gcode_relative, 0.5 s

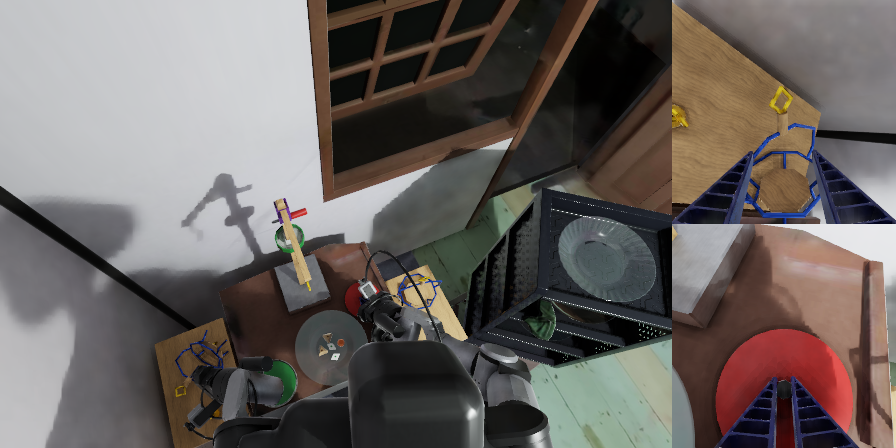R 442 -29 26, 59 40 -70, 57 -82 1, 14. L 181 460 139, 9 73 -67, 54 53 65, 54. Camera 48 59 1342, 46 -1 -89, -4 -100 -1

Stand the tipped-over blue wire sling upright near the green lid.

T1 G91 G1 X-21.1 Y-14.0 Z25.1 A0.2 B-0.2 C0.1 S41.7
T2 G91 G1 X5.1 Y37.5 Z-36.5 A0.6 B-0.5 C-0.1 S54.5
